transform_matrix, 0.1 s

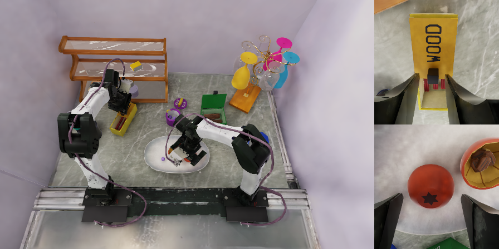R 204 -55 37, -24 19 -95, 63 77 0, 85. L 405 286 92, 37 -12 -92, -31 -95 -1, 36. Camera -156 5 976, 48 -4 -87, 0 -100 5
right matrix: -0.737 0.633 -0.236 0.204 0.603 0.774 0.192 -0.055 0.304 -0.001 -0.953 0.037; gripper: 0.085
left matrix: 0.874 -0.312 0.372 0.405 -0.290 -0.950 -0.116 0.286 0.389 -0.007 -0.921 0.092; gripper: 0.036

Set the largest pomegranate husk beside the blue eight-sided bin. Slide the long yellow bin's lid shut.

right matrix: -0.744 0.625 -0.237 0.201 0.593 0.781 0.197 -0.053 0.308 0.006 -0.951 0.023
left matrix: 0.882 -0.305 0.359 0.402 -0.280 -0.952 -0.121 0.286 0.379 0.006 -0.926 0.076
